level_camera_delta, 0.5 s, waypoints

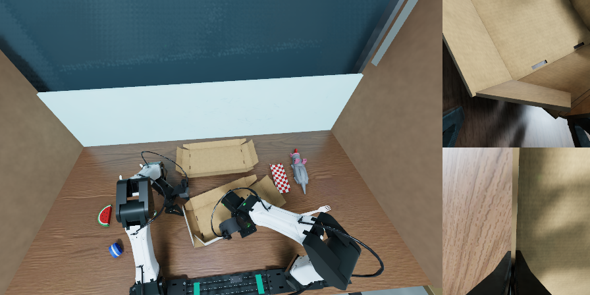R 68 819 249, -4 100 8, -40 -9 91, 2. L -193 839 351, 61 73 -30, -11 -30 -95, 91. Camera 872, -2 76 65, 100 2 0

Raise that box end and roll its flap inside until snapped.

R508510492496497497498 L528498503495519506501
